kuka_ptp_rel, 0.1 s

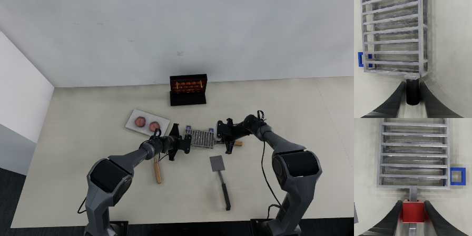R joints 7 116 -68 38 44 -102, 377 -160 30, 8 41 -91, 99 -17 2, 20. L joints -33 117 -64 -18 12 88, 375 28 26, 38 -34 -86, -88 16 -45, 12. Camera 33 26 915, 46 1 -89, -1 -100 -2

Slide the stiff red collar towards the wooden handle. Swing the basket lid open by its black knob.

R: PTP_REL {A1 -0.64, A2 -0.14, A3 0.25, A4 0.01, A5 0.22, A6 -0.63}
R: GRIP(0.0)
L: PTP_REL {A1 0.01, A2 0.00, A3 -0.04, A4 0.03, A5 0.09, A6 -0.03}
L: GRIP(0.0)
